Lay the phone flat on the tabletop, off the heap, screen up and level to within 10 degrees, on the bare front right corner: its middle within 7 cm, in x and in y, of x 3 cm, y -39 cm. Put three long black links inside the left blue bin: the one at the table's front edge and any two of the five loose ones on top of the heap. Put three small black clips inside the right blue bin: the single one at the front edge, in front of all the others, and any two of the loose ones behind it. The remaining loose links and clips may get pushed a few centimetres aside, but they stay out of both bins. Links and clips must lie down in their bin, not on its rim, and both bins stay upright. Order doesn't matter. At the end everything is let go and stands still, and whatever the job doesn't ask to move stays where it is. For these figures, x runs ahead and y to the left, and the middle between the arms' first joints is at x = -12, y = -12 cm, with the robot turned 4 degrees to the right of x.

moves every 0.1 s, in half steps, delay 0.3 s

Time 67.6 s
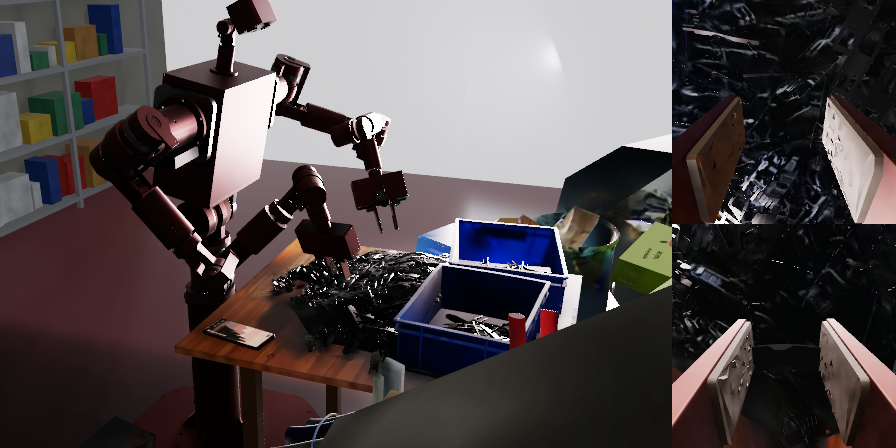C520 R506690671530592525579491439028e436673640 L534684731521588457402519490035e532634831

R601472404512580498490e555460489 L464538496504518499500e472540493
R600474405511574500490e563452480 L487530498500506500500e471536502
R600478405510568498490 L494520500
R595486410508560499490 L498512501
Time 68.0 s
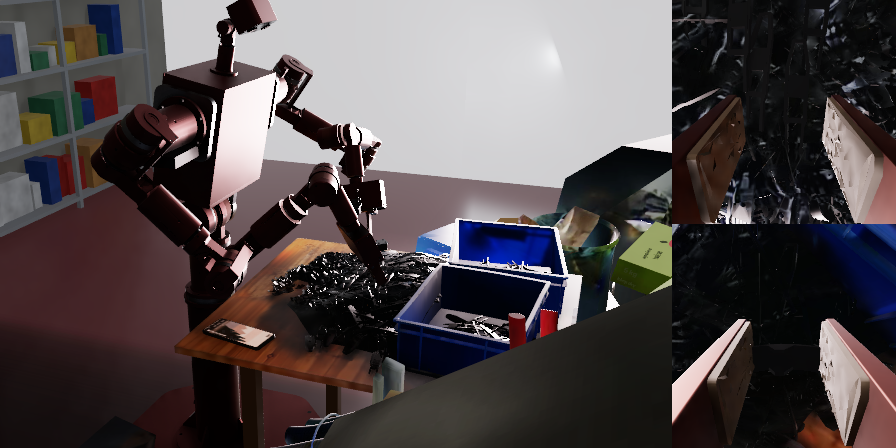C520 R529683651545589510522500402028e444667640 L518690730510590458406522525035e525647827

R584518425506546500490 L500506500
R570544441504532499490 Le485516495
R555572459503518501490 Le483520493
R541588472501508502490
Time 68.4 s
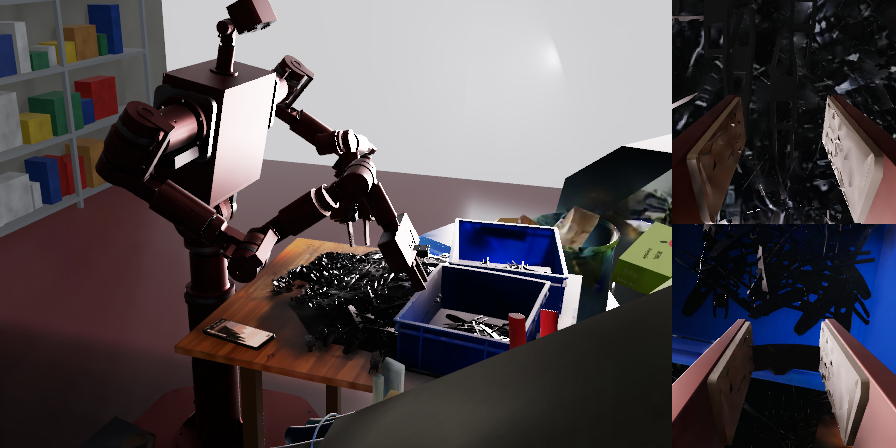C520 R551679632548588495474508404028e457656637 L516693729510590458406522526035e521652827

R527596482
R518596491
R511570494 Le485518493
R504544494 Le482522492
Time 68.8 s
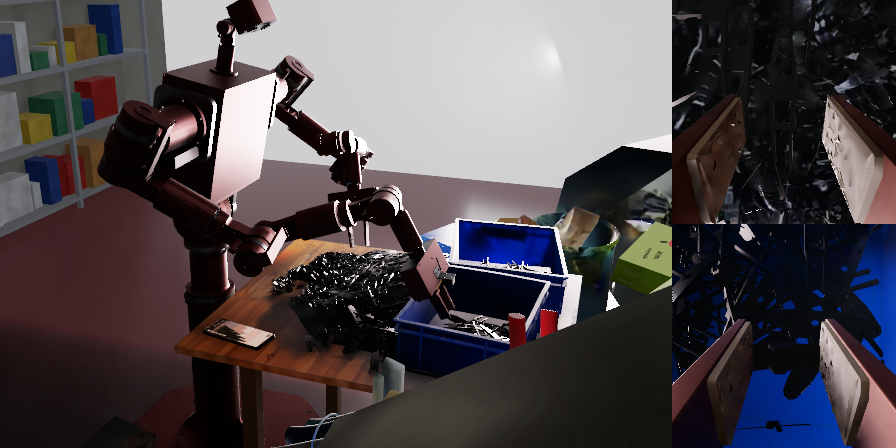C520 R563694625547588491462511408028e461651634 L516694729510590458406522527035e519654826

R499524496
R495510498
R495508498
R495508498
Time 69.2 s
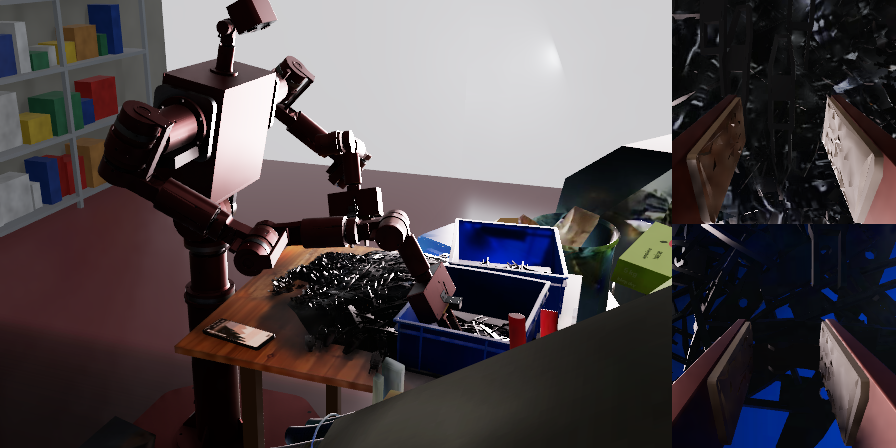C520 R567706624547588491461511408028e461651633 L516694729509590458406522527035e518656826

R494508496
R492508496
R496504499
R497504499
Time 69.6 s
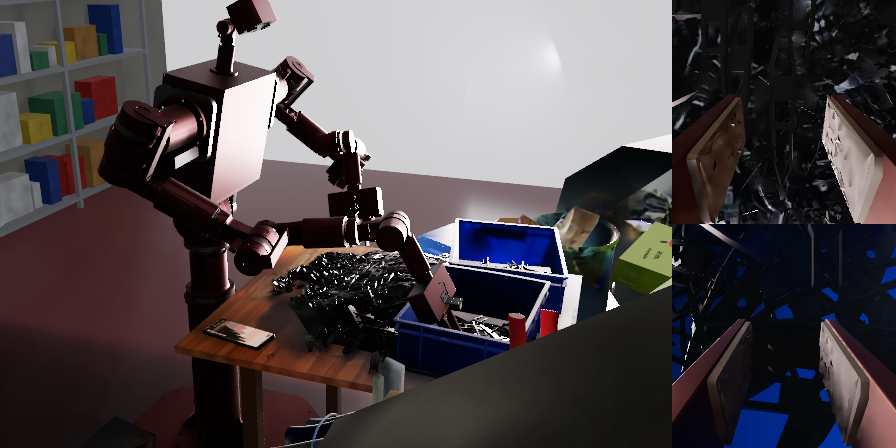C520 R567706624547588491461511408028e461651633 L516694729509590458406522527035e517656826

hold
hold
R500500500498500501517 L502518495498502501500
R500500500498500501517 L507536489495502504500
R498502501500500500509 L507546485493502505500
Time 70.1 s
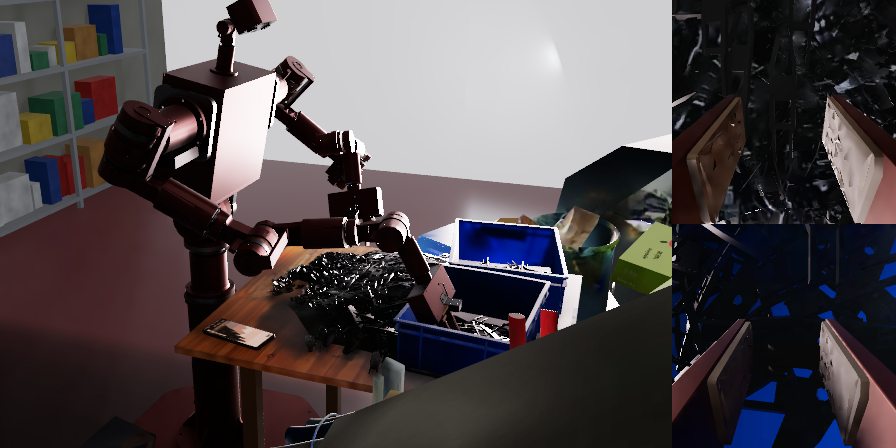C520 R566707624546588491461510408028e461651633 L516694729510590458406522527035e517657826

L507552483492502503500e468526512
R494482502 L505544483e470526500
R488464502 L502532487
R474428505 L500518489
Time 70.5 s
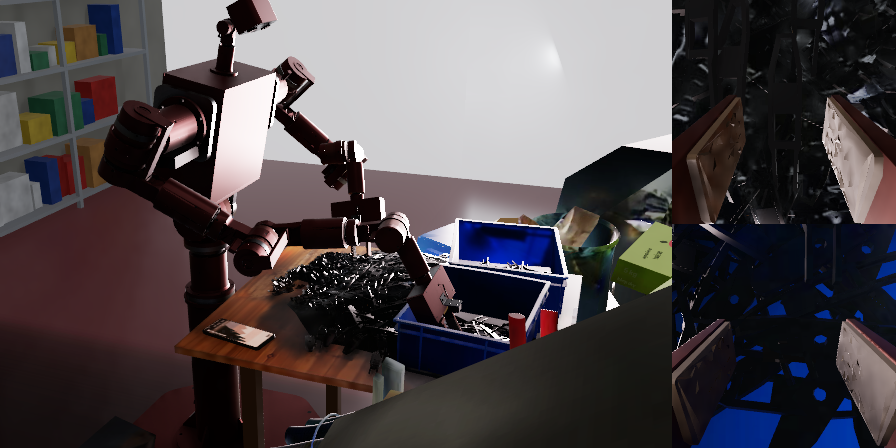C520 R566707624546588490461510408046e461651633 L518701727507588454406522528035e514659828

R461396510 L500512494
R449386516 L501506496
R437390520
R427428526 L500500500501500502465e488510496
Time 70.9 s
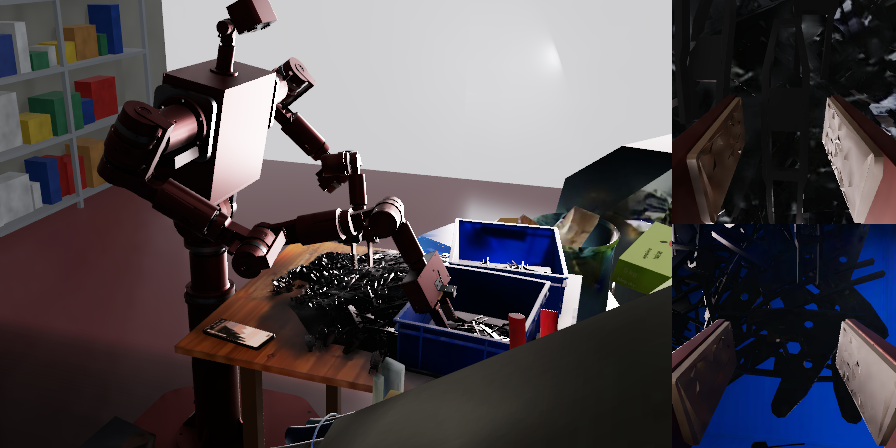C520 R562695624546588490461510408046e460653634 L519708724507588453406522527035e510662828

R420464533 L500500500501500502465e486512497
R439488526 L500494500500500500482
R466496517e482520492 L500490500500500500482
R484500508e494510483 L500470500500500500482
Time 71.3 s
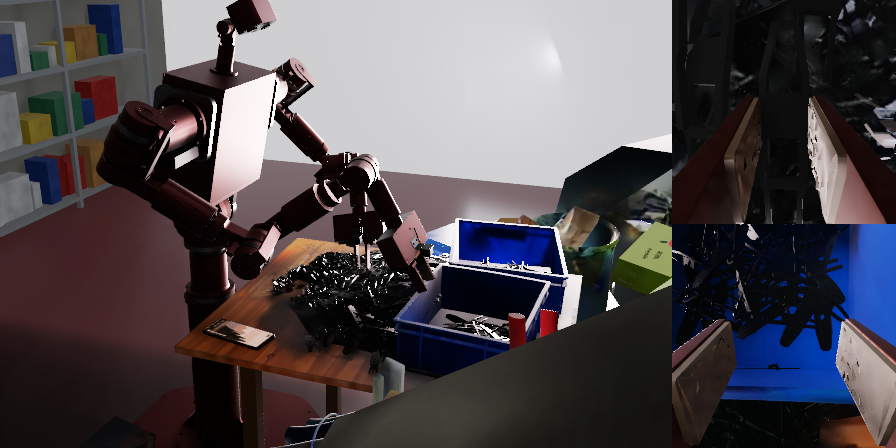C520 R548675629547588490461510409046e458655637 L519708724506588453406521527019e509663827

R496500501 L500450500
L500452500
L500460500e500504483
L500480500e491510488
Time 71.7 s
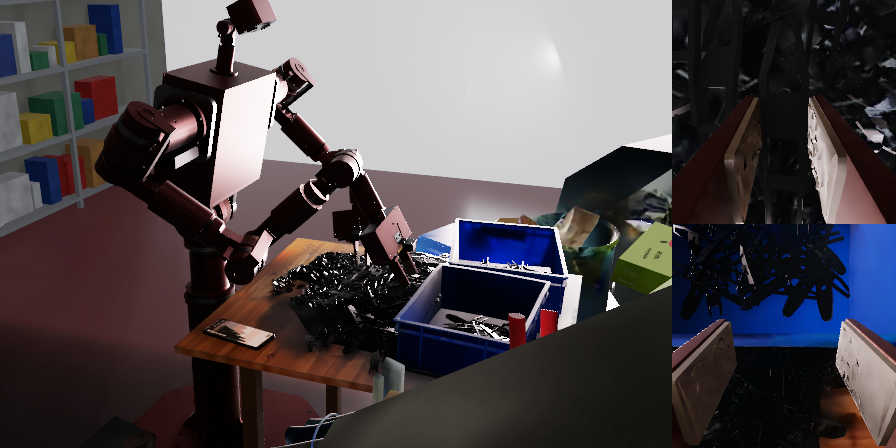C520 R541675632546588490461510408046e454659638 L518704724506588453406521528019e510663826

L500496500
hold
hold
hold
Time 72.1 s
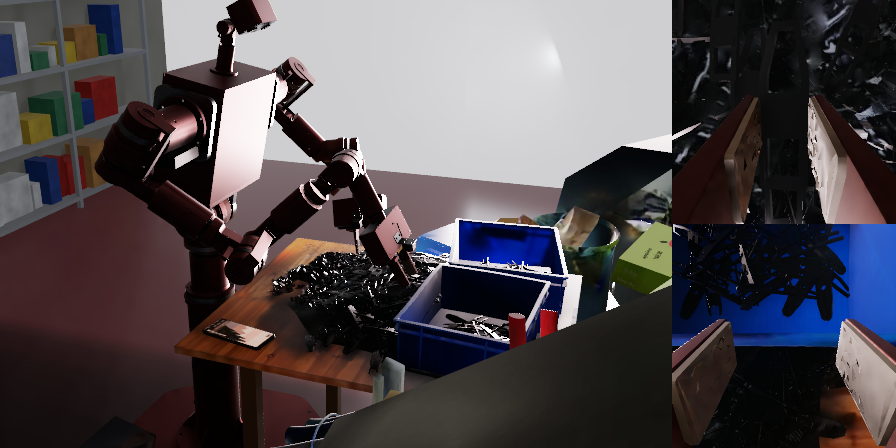C520 R541675632546588490461510408046e454659638 L519697724507588453406522527019e512662823

R488504513500494500500 L515494499499492503490
R478508527499490503500 L532490499497486503490
R457518558496478508500 L568478499496468506490
R436524582495466508500 L599468498493452509490
R425530597495460510500e462532512 L616462497490442508490e506502470
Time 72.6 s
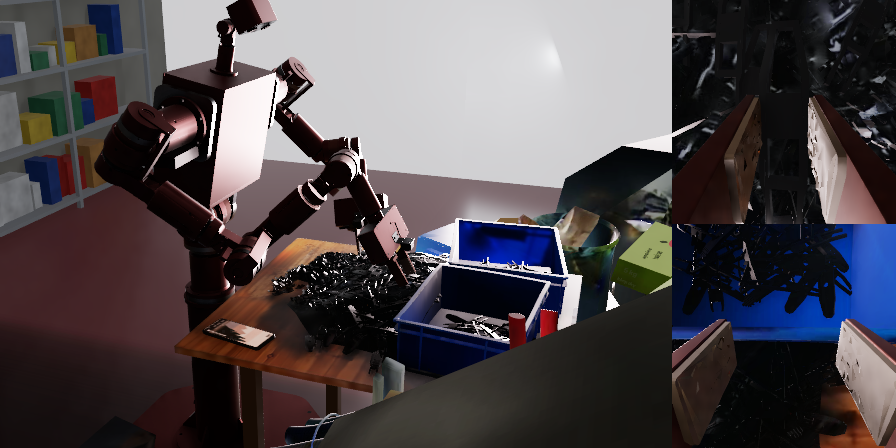C520 R539675634546588491463510407046e453660638 L521696724508588453405521524019e512662823

R420532603495458510500e465528508 L625458498491436510490e508500457
R419532606493456511500 L624460496491434510490
R418532604493456511500 L624458496489432510490
R417530606495456510500 L624458496489432510490
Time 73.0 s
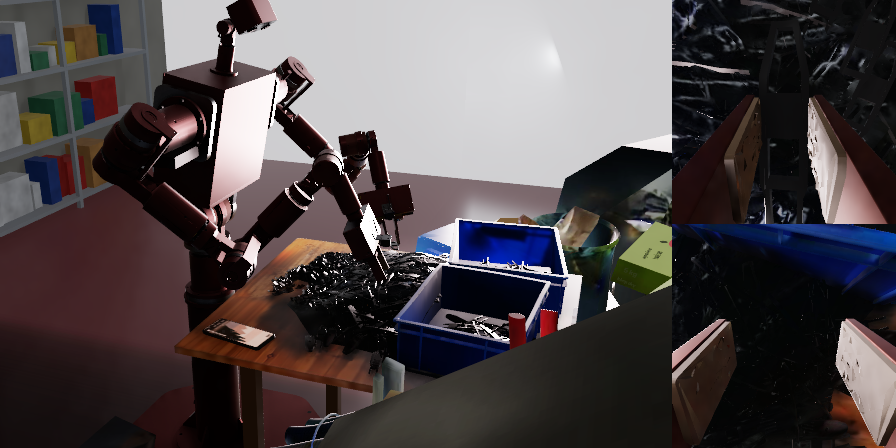C520 R525680653542591499488504401046e447665642 L543689723520586453402515485019e514661819

R416530604494454513500e479512514 L625458498491432510490
R417530606494454513500e487508511 L625456498491434510490
R418530604493454511500 L624456496489436510490
R416530604493454511500 L618478496491440510490
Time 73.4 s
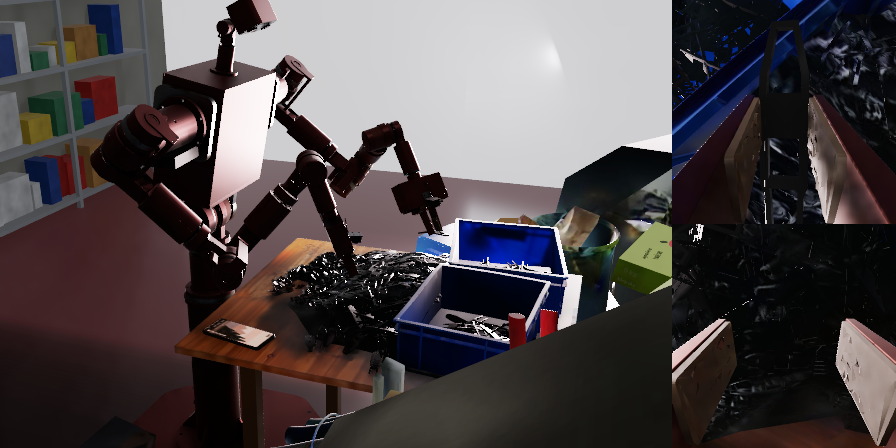C520 R507687675533594507522500402046e439670648 L570680723537585462423504436019e519656807

R416530604493456511500 L611498494492446507490
R423528598495460510500e495496527 L581536494494462506490
R429526592497464510500e502492523 L557566492495478504490
R449534565496474506500 L530588495499490503490
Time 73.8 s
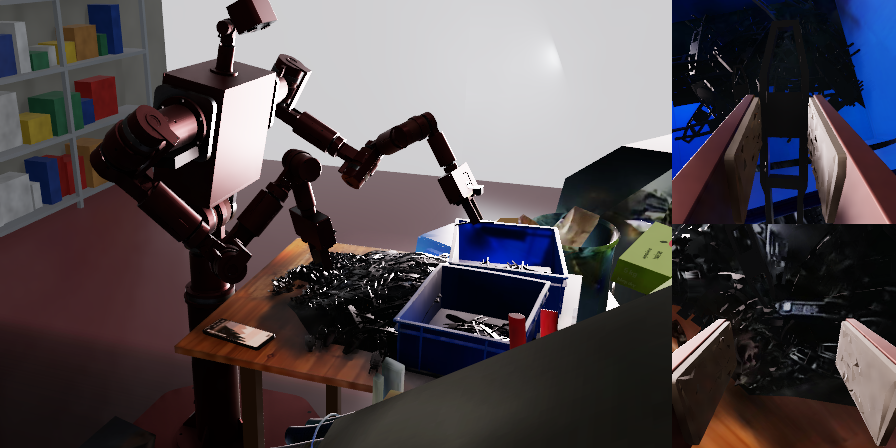C520 R490694698521597511554498416046e436671653 L597674723546585476463494407019e526646793

R466540546497482503500 L511596496
R479536525499490503500 L503594497
R491530510 L501590496
R497520503e510502481 L499564498
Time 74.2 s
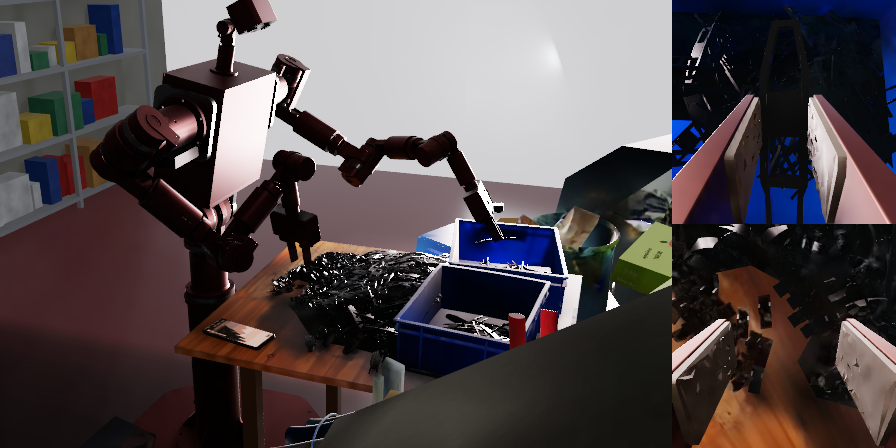C520 R476701715513598512572499431046e434670658 L609688722548585481477491403019e526643786

R498512501e517498481 L497540499
R502504499 L497520499
L497508497
L496504499
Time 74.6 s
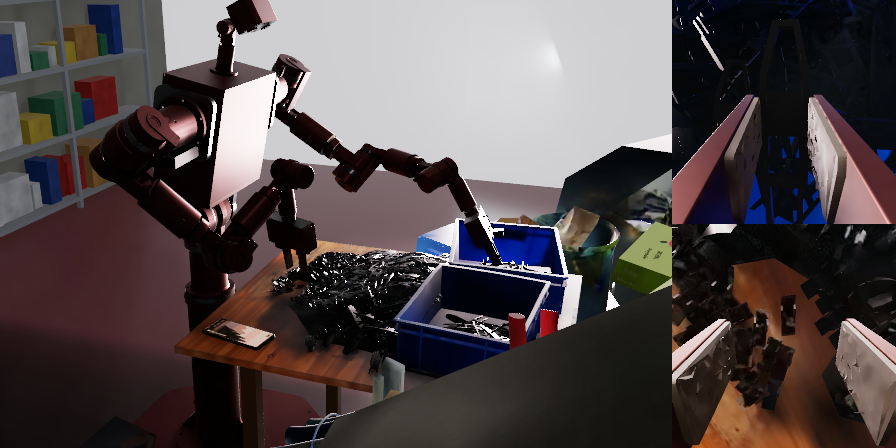C520 R474706718511599512574500433046e433671657 L610704722548586481478491403019e523646784

L496504499
L496506501
L496504501
hold
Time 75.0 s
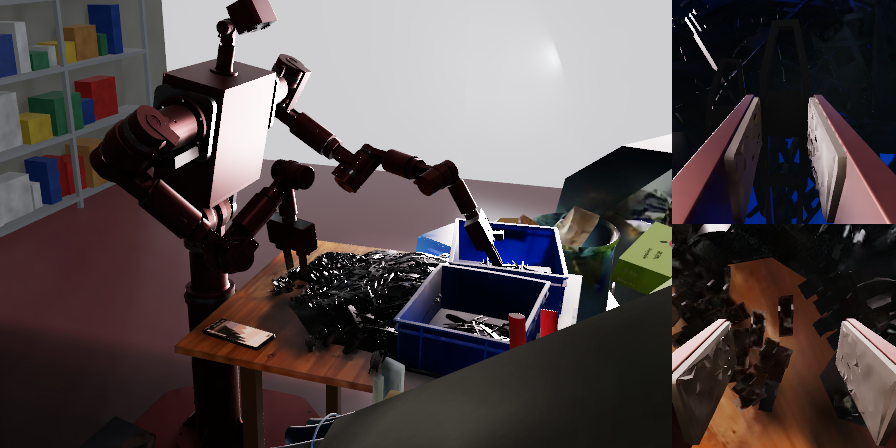C520 R474707718511599512574500433046e433672656 L610705721548586481478491403019e522646784

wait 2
R504506505506504494473 L500500500500498500516
R507512508512508487473 L500500500500498500516
R513520512520514480491 L499500498500500500506
R516528515528520471500
R510536509520516480500 L494484502
R504540505511510490500 L487466505
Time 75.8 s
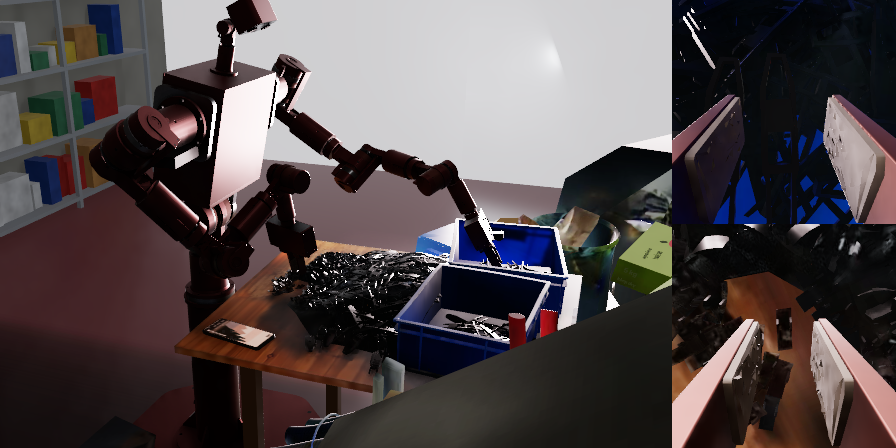C520 R476708719519596518571499430021e429674653 L610705721548586481478491403035e522646784

R501534502504504494500 L474430509
R500526500 L464402517
R500516500 L445394520
R499510498 L434394524
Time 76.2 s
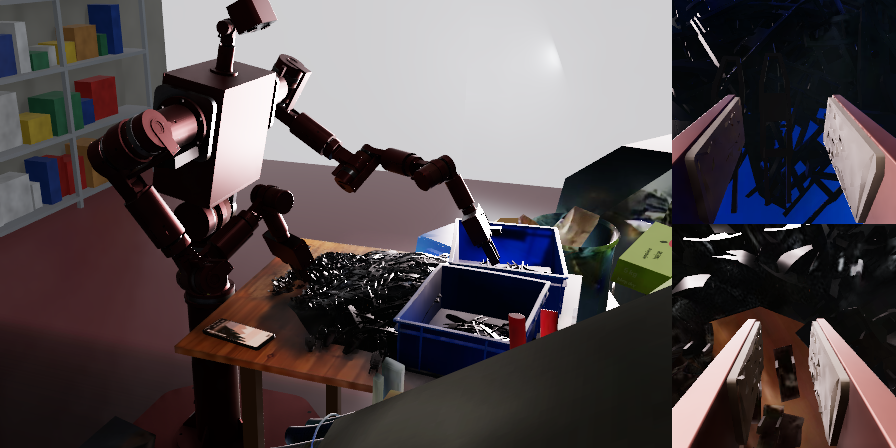C520 R478715721534590528563500423020e419680646 L607699722548586481477491403035e523647786

R500506500 L425432523
Re487502511 L418466521
R500500500500500500481e485502512 L437490514
R497500499501500502481 L462498507
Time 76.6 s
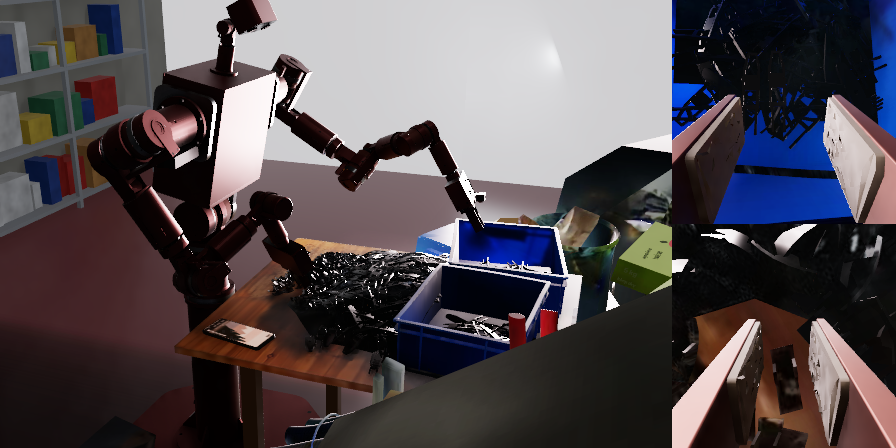C520 R478718721535589528563500423020e417681645 L594678726548586481477491403035e524648792

R497496499500500500493 L482502504
R498490501500500500493
R500468500500500500493
R502450499
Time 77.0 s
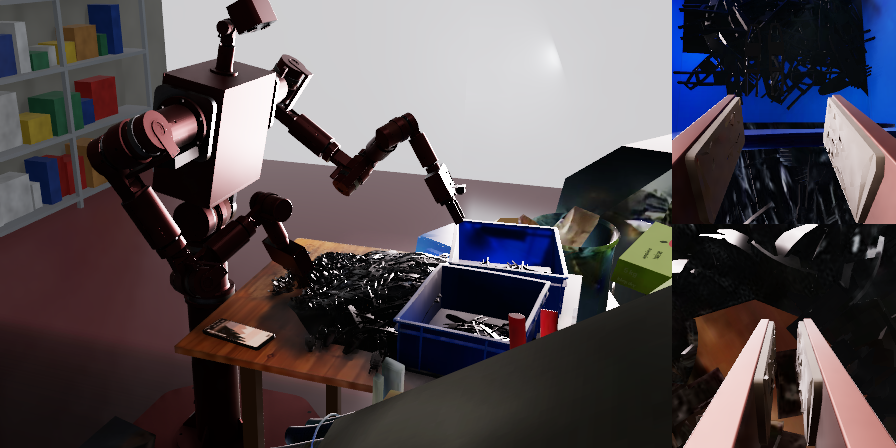C520 R478718721535589528564500423009e415681647 L583675728548586481477491403035e521653794

R503452501
R500462500
R500478500
R500494500
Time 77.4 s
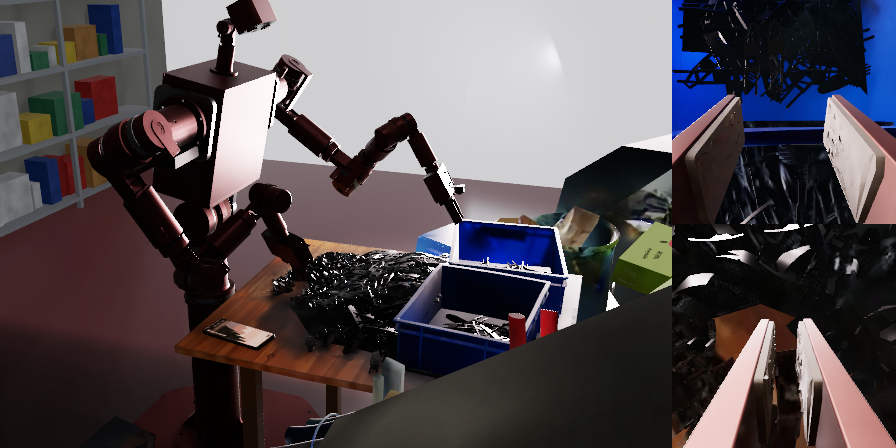C520 R478712721535590528563500423009e417680648 L583675728548586481477491403035e521653794

hold
hold
R512494487500504500493
R525490474500508500493
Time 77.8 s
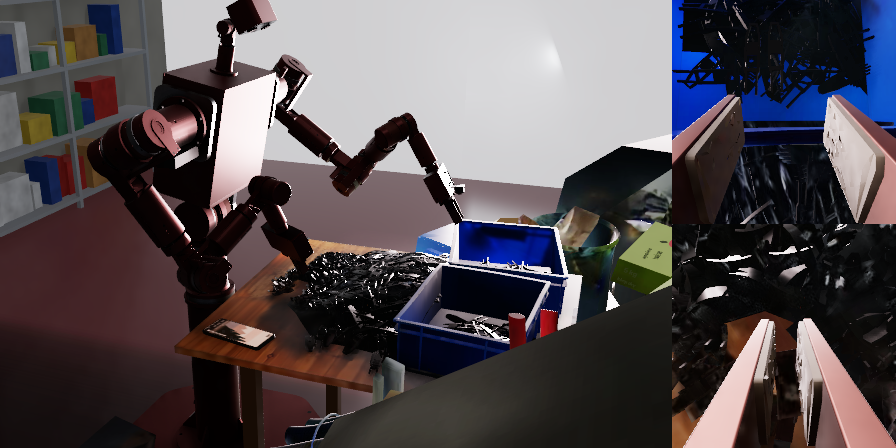C520 R478708721535589528563500423008e419680649 L583675728548586481478491403035e521653794

R551480446503518497493
R572472423504526494493
R585468410504530494493
R591464404506532494493e541490455
R592464401505532492493e543488453
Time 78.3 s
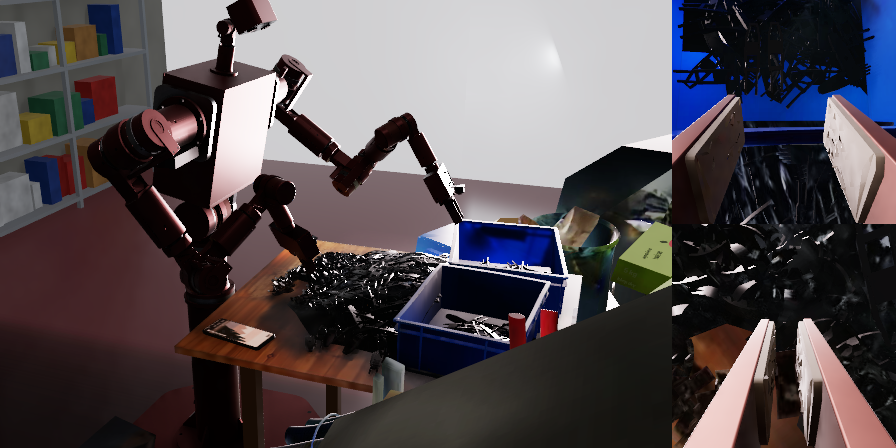C520 R486705713539588526556500417008e421679646 L583675728548586481478491403035e521653794

R593464398504532492493
R590466402504532494493 L484502497502510499500
R592464401506534494493 L468506493503518497500
R592462401505534492493 L438512486507536495500
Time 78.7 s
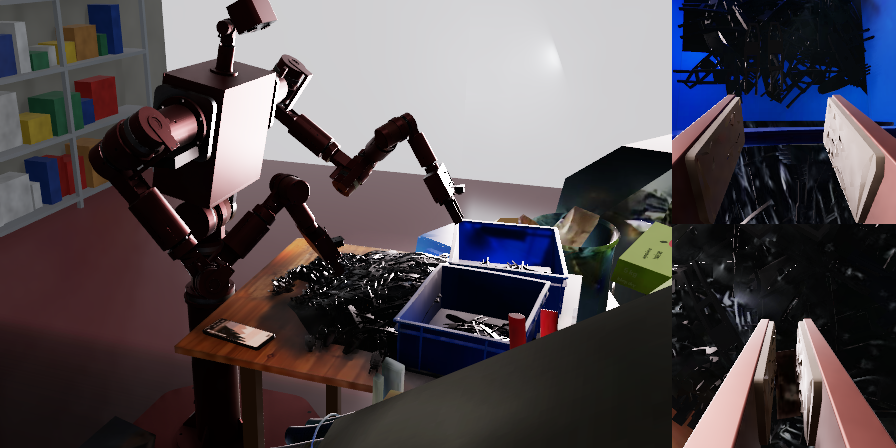C520 R505697692549585519534501406008e429677638 L583675728548586481478491403035e520653795

R590464402504534492493 L412514481511554494500
R590464402504532494493 L401516478512560491500
R594462400506532494493 L396520478514562491500
R590462402505534492493 L398520477514564491500
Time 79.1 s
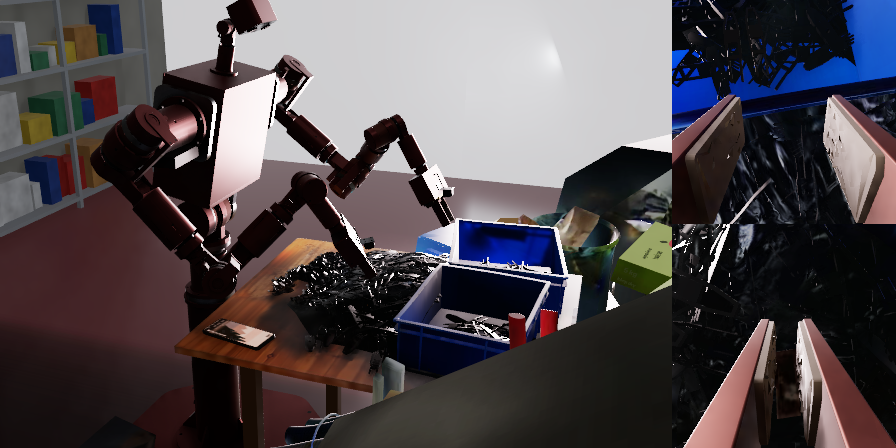C520 R525689671556582509509504401008e437673632 L573676726546585474457496410035e518656798

R591462399504534492493 L396518478514568491500
R588476407504528494493 L399516479514566493500
R588488413504526494493e538466505 L398516477512566493500
R579518429502522495493e527474516 L396516476512566491500e490508497
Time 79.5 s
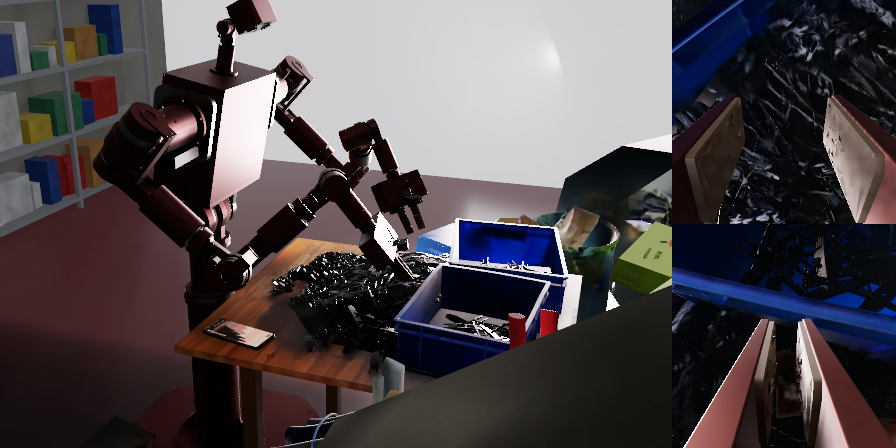C520 R545682650561579497484509402008e447666628 L551680721536586463420509441035e515660804

R568546448503516497493 L396516478514564491500e488508485
R558566466501508497493 L399516479512560491500
R549580478 L403516480510558492500
R542586487 L426528482509544495500
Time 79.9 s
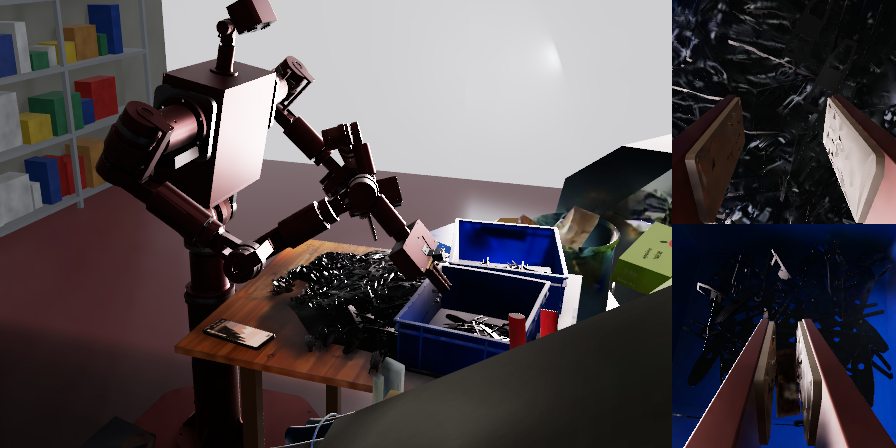C520 R563682632563577488467512407008e455659628 L529684716522588458402519489035e514661805

R537578491e514484516 L448538487507528495500
R524554496e512486517 L473534495504514499500e477518500
R513536500 L489526500500506500500e476520504
R506516500 L494520500
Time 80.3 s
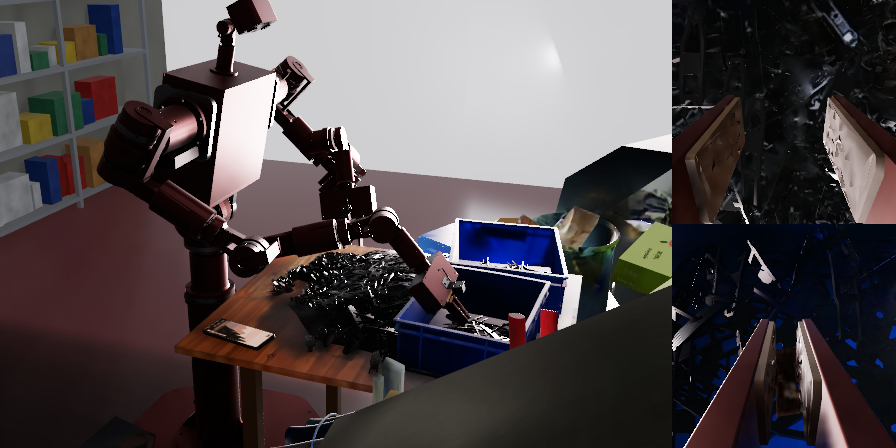C520 R574700627563576486464513407008e457656628 L510689712510590458407523527035e513662802

R502504499 L497512499
L500504500
hold
hold
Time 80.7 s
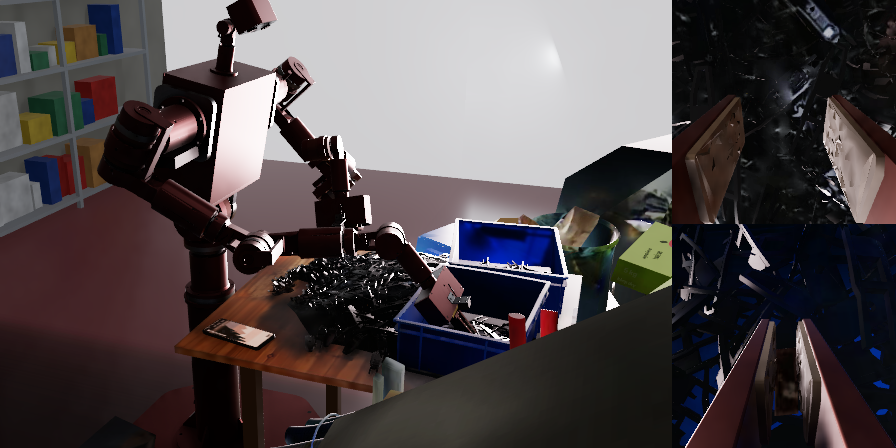C520 R576706627563576486464513407008e459655630 L507694711509591458408524532035e509665802

hold
L492504503504512499500
L483506506507524495500
L474514509510536492500
L467520510513546489500
L479524501508530493500
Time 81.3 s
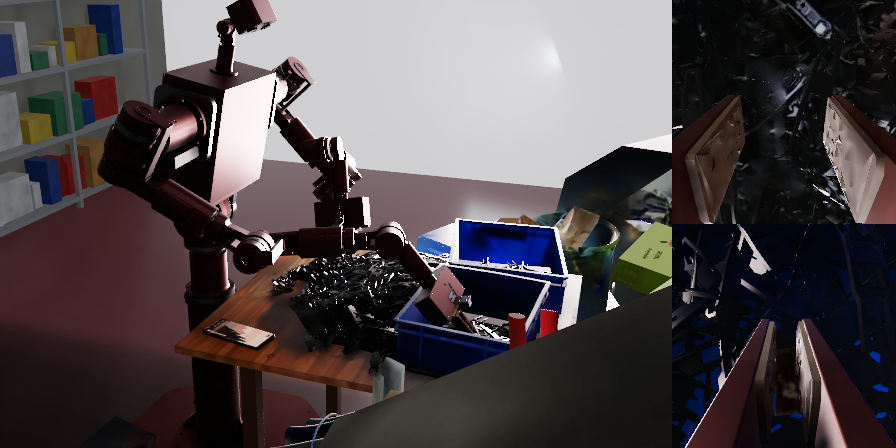C520 R576706626563576486464513407008e459654630 L506695712507591460411524539035e510664802

L492528495503512497500e484512497
L498520494e480516497
L499512496
L499504498
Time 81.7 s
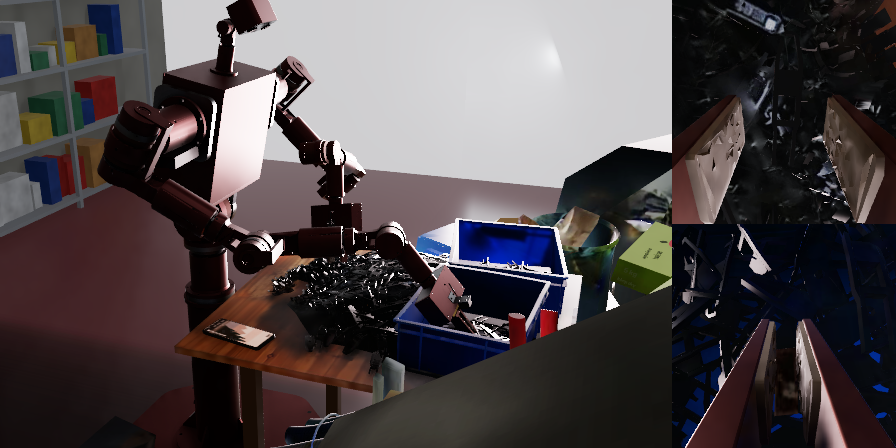C520 R576706626563576486464513407008e459654630 L501699713503594465425525561035e512662801

hold
hold
hold
R500500500500502500519 L500514494503500497500
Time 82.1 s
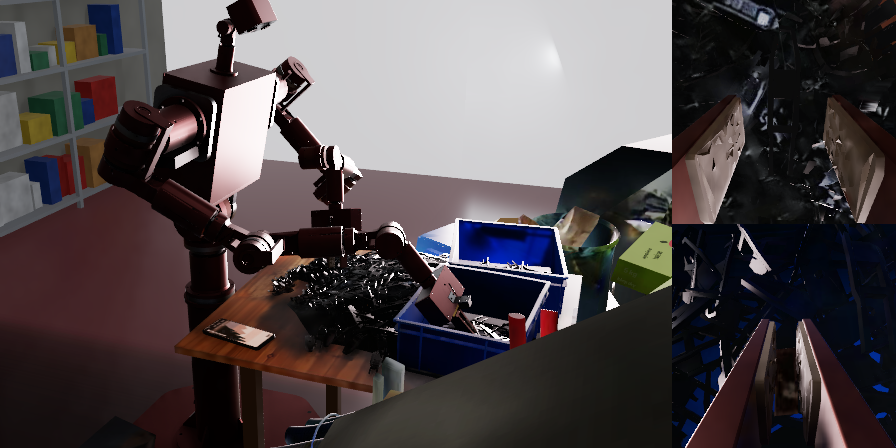C520 R576706626563576486465513407008e459654630 L501702712503594465426525562035e510664801

R500500500500502500519 L498526488506502494500
R500500500500500500506 L496534484505504492500
L498538484504502494500
R490482502 L500532487
R481466505 L501524491
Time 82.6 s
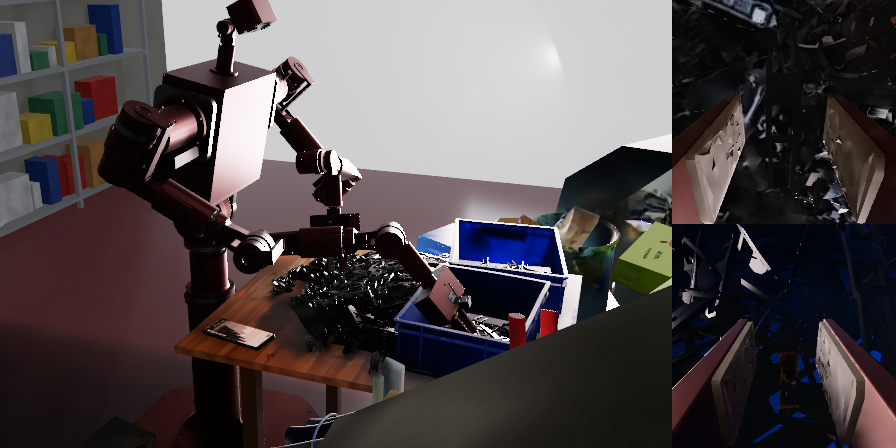C520 R576706627563576486464513408027e459655630 L501705710506595468427526563035e509664799

R460430508 L502514495
R443398512e474524518 L501508496
R428392518e476522521 L499504498
R414396522
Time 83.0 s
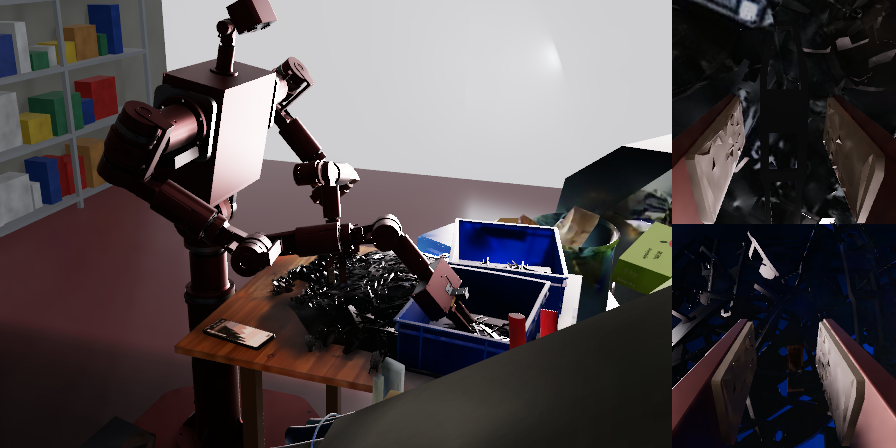C520 R573699628564576486464513407027e457657631 L501712708507595469428526564035e507665798

R415426529 L500500500499500498465
R412462534 L500500500500500500465
R435486527 L500494500500500500482
R460498519 L500488500500500500482
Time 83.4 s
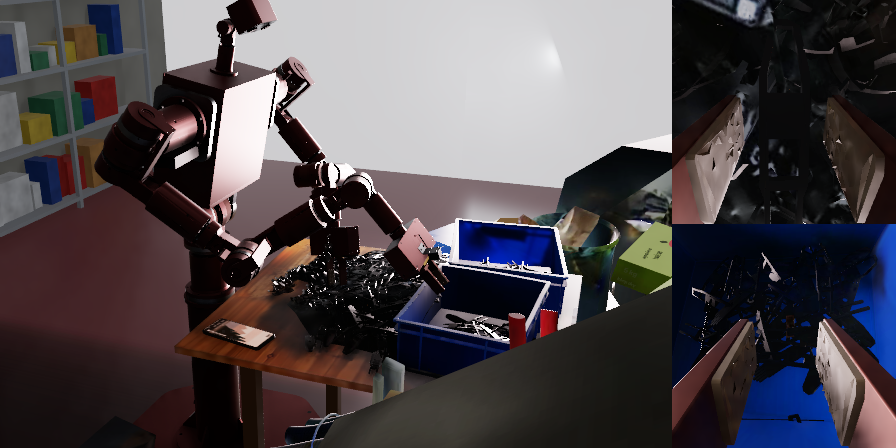C520 R557677632564576486464513408027e452662633 L501712708508595469428527564027e507665798

R483500506 L500470500500500500482
R496500501 L500450500e502494482
L502452499e501494480
L500462500
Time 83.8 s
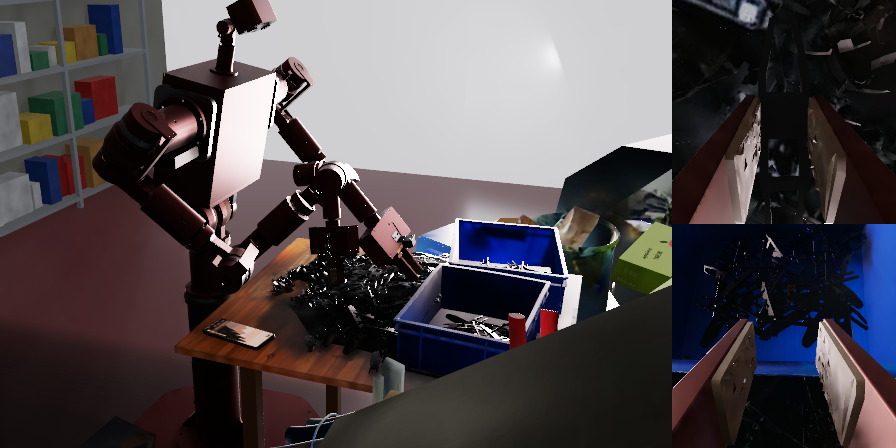C520 R545674637564576486464513408027e446666636 L501711708508595469428526564019e507665797

L500480500
Re502500489 L499496498
Re502500489
hold
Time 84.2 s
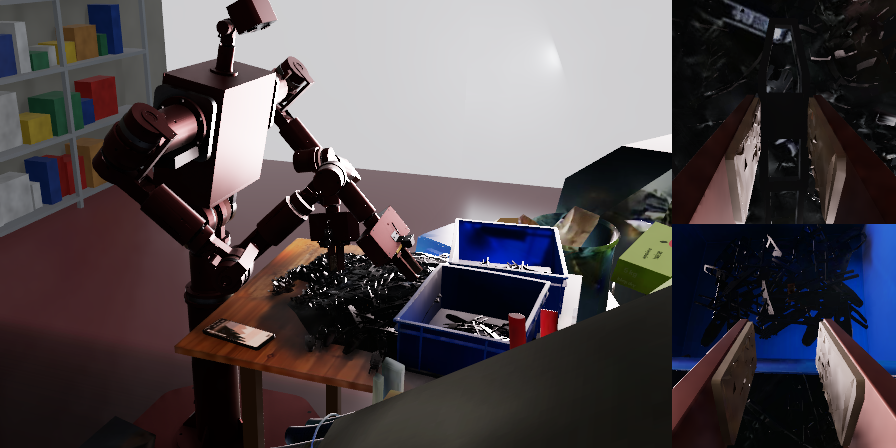C520 R545674637564576486464513408027e446666636 L501702708508595469428527564019e508663794

hold
hold
hold
L518494502498494501490
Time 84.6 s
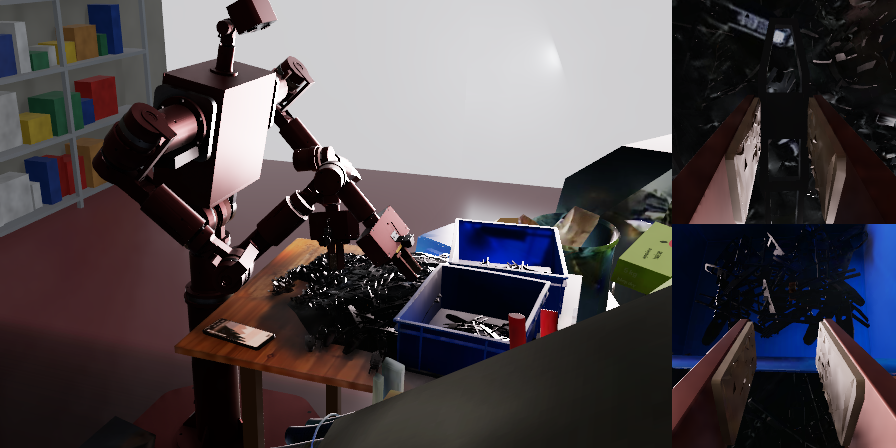C520 R545674637563576486464513408027e446666636 L501701707508595469428527564019e509663794

L533488503494486502490
L568478505489466504490
L600468506483450506490
L620462508479440506490
L626458508475434507490
R487504511501498504516 L629456509473432508490
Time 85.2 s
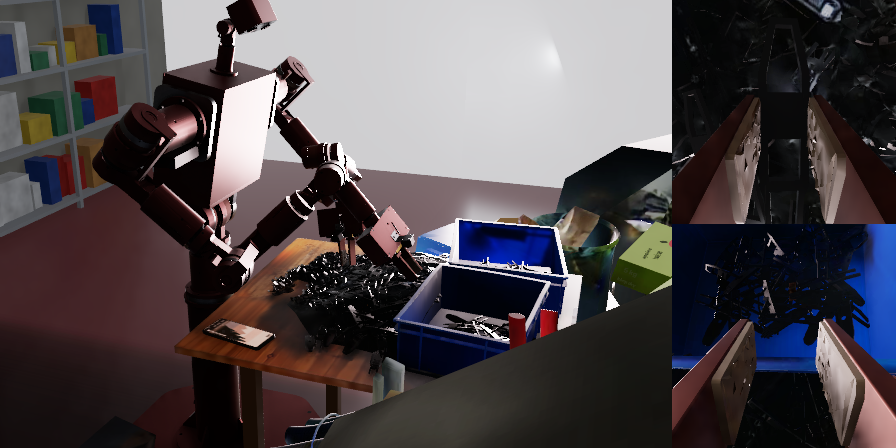C520 R545674637564576486464513408027e446666635 L511697708511593465417528548019e509663797

R475508520500498506516 L625460510474430509490
R450514544500494513500 L627458512474428509490
R423522564503492520500 L629456509473426508490
R410526575502490523500 L629456509473426508490e503492461
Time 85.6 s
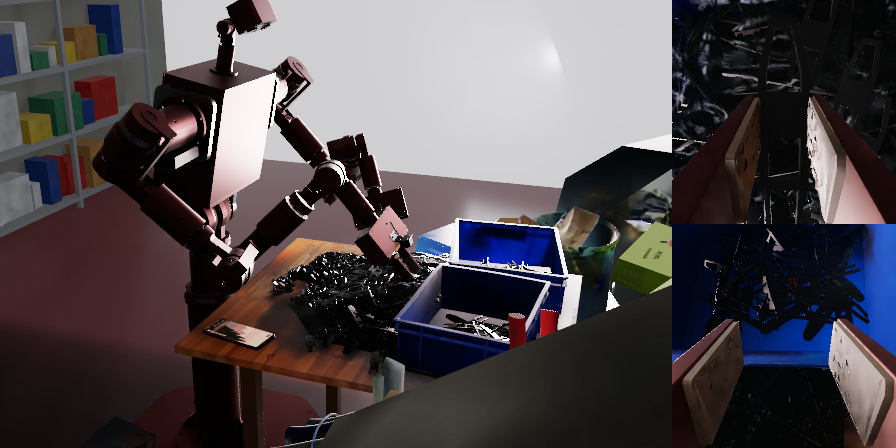C520 R543674638562577486464513408041e446666636 L539688710526586457404527495019e510664801

R404528581502488525500e486510520 L627456510473428508490e508484452
R403528584502490525500e487506517 L625456510475430507490
R402526582501490525500 L627456510475432507490
R400526583501488525500 L621474505477442508490
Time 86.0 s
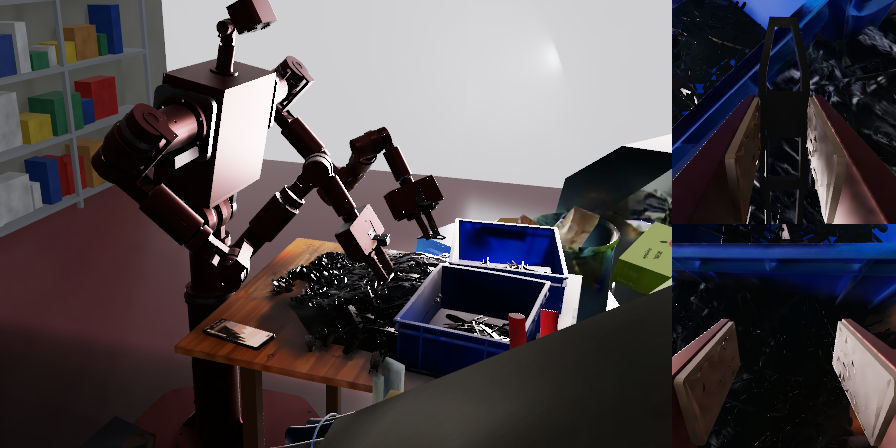C520 R526679652551586491468509406043e443668642 L567679713545580460422513439019e512662796

R400528583502488525500 L616494503481450507490
R402528582503488526500e485504529 L594528500489462504490
R400526583501490527500e486502526 L572554493492476501490
R402526582501488525500 L551578494496488501490e508488499
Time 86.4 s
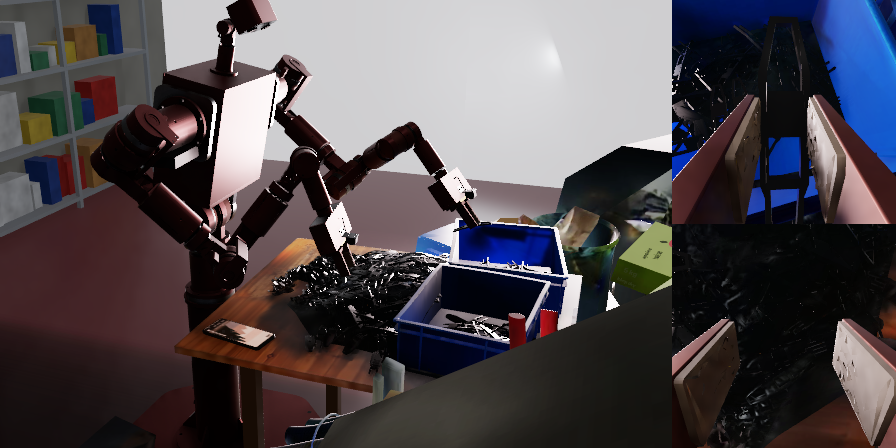C520 R505686670534594496475505403043e439670649 L594673715557577471461495408019e516654786

R399528585502488525500 L535588492e505494502
R400526583502490525500 L528584490
R400526583503488526500e469500539 L524582491
R412524574502490523500e491500516 L515558495
